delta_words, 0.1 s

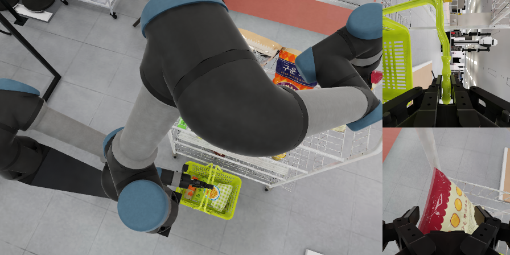R 518 645 385, 51 86 2, -5 5 -100, 85. L 94 1265 124, 97 12 -20, 11 -99 -2, 12. Camera 1710, 0 94 33, 100 0 0

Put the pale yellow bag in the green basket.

R left 21 up 11 near 34 tipaway 4 cw 8 tipleft 10 close 6 L right 0 close 12
